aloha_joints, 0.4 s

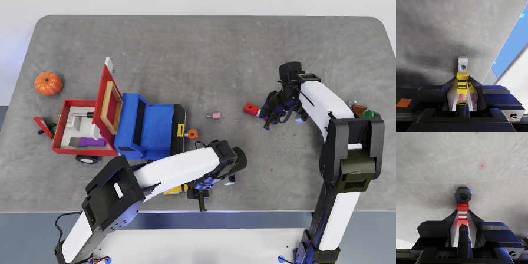R joints 4 119 87 -44 -16 123, 436 -229 19, 16 27 -95, -88 47 -1, 18. L joints -61 126 96 -76 -9 21, 193 13 22, -3 33 -94, -99 -11 0, 22. Camera 9 -5 835, 41 -1 -91, -1 -100 1
[-1.070, 2.205, 1.673, -1.326, -0.159, 0.364, 0.25, 0.071, 2.083, 1.511, -0.764, -0.275, 2.153, 0.20]

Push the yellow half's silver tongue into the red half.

[-1.077, 2.205, 1.760, -1.421, -0.157, 0.358, 0.00, 0.070, 2.050, 1.567, -0.852, -0.278, 2.152, 0.00]
